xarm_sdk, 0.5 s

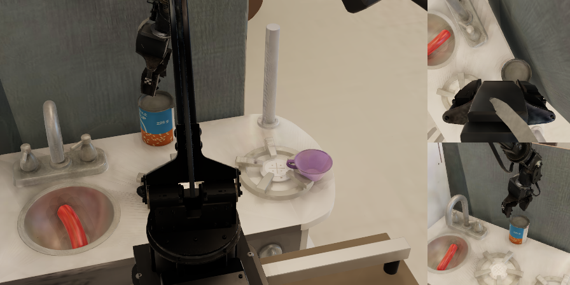R 414 -22 151, 10 20 -98, 90 -43 1, 55. Camera -502 96 769, 75 -18 -63, -23 -97 0
arm.set_servo_cartesian([413.9, -21.6, 151.4, 179.4, -12.8, 64.7])
arm.set_gripper_position(842)

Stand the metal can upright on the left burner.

arm.set_servo_cartesian([420.1, -66.4, 109.2, 180.9, -17.3, 59.1])
arm.set_gripper_position(850)
